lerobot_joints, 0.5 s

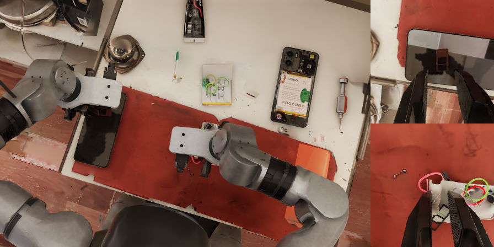R joints -73 -36 68 -18 27 70 46, 223 -10 20, -5 27 -96, 99 16 -1, 14. L joints -76 90 -80 -11 -34 28 -59, 246 213 55, 4 -27 -96, -98 -19 1, 26. Camera 101 -11 932, 18 6 -98, 30 -95 0
{"right_j1.pos": -73.3, "right_j2.pos": -36.0, "right_j3.pos": 67.8, "right_j4.pos": -18.3, "right_j5.pos": 27.2, "right_j6.pos": 69.8, "right_j7.pos": 46.3, "right_grip.pos": 17, "left_j1.pos": -76.2, "left_j2.pos": 90.1, "left_j3.pos": -80.4, "left_j4.pos": -11.4, "left_j5.pos": -34.0, "left_j6.pos": 28.0, "left_j7.pos": -58.6, "left_grip.pos": 31}

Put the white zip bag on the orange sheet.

{"right_j1.pos": -79.7, "right_j2.pos": -40.6, "right_j3.pos": 64.1, "right_j4.pos": -22.7, "right_j5.pos": 30.9, "right_j6.pos": 73.9, "right_j7.pos": 52.5, "right_grip.pos": 0, "left_j1.pos": -76.2, "left_j2.pos": 90.1, "left_j3.pos": -80.4, "left_j4.pos": -11.4, "left_j5.pos": -34.0, "left_j6.pos": 28.0, "left_j7.pos": -58.6, "left_grip.pos": 31}
